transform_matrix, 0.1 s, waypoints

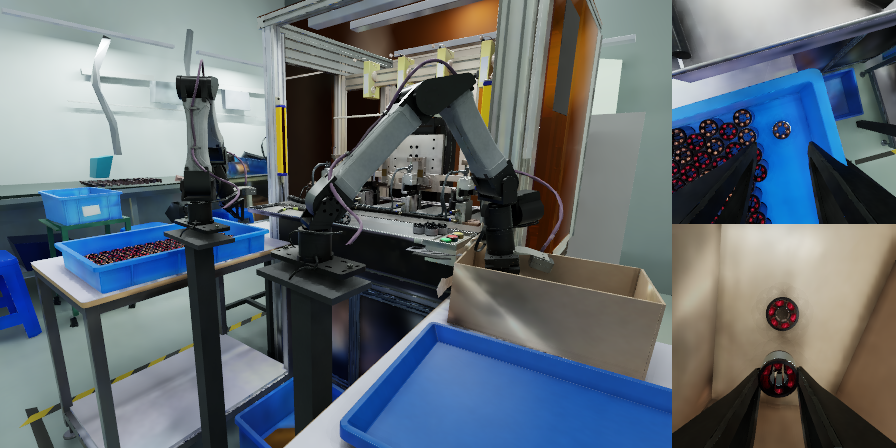R 366 -463 63, 7 -17 -98, -95 -32 -1, 34. L 233 421 133, 40 -9 -91, -22 -98 1, 48. Camera -444 -705 376, 71 67 -21, 69 -73 0
right matrix: 0.314 -0.947 0.066 0.366 -0.932 -0.320 -0.168 -0.463 0.180 -0.009 -0.984 0.063; gripper: 0.034
left matrix: 0.891 -0.217 0.399 0.233 -0.195 -0.976 -0.094 0.421 0.410 0.006 -0.912 0.133; gripper: 0.048

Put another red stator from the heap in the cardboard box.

right matrix: 0.306 -0.951 0.042 0.360 -0.938 -0.309 -0.159 -0.460 0.164 0.010 -0.986 0.033; gripper: 0.000
left matrix: 0.894 -0.207 0.398 0.232 -0.185 -0.978 -0.095 0.421 0.409 0.011 -0.913 0.133; gripper: 0.049
